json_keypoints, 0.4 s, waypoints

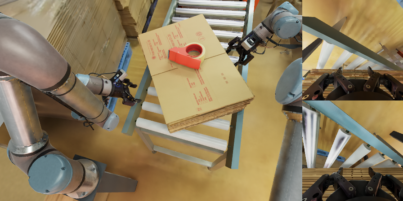R 748 -117 851, -32 57 -76, -85 -52 -2, 87. L 451 299 854, 38 -57 -73, 85 53 3, 88. Camera 70 -5 1616, 41 26 -87, 29 -95 -15
{"right": {"points": [787.1, -184.7, 942.3, 793.8, -88.8, 852.6, 702.4, -144.8, 850.1]}, "left": {"points": [406.4, 367.6, 941.8, 497.2, 327.3, 855.7, 405.7, 270.8, 852.8]}}

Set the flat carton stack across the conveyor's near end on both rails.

{"right": {"points": [783.5, -177.7, 932.1, 790.1, -81.8, 842.4, 698.7, -137.8, 839.9]}, "left": {"points": [412.8, 358.1, 933.6, 486.0, 306.9, 846.9, 429.8, 272.1, 845.1]}}
